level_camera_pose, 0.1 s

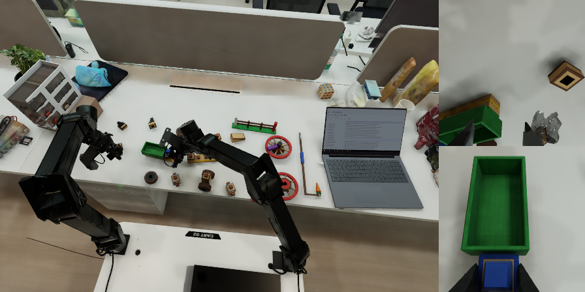R -186 833 478, -73 66 18, 24 0 97, 30. L -374 776 449, 18 97 19, -73 1 68, 38. Camera 888, 2 85 52, 100 -2 0
R453708369427566518524500597030 L406694362518597519427501568038

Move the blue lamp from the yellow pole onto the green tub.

R453709369427566518524500597000 L406694362518597519427501568037
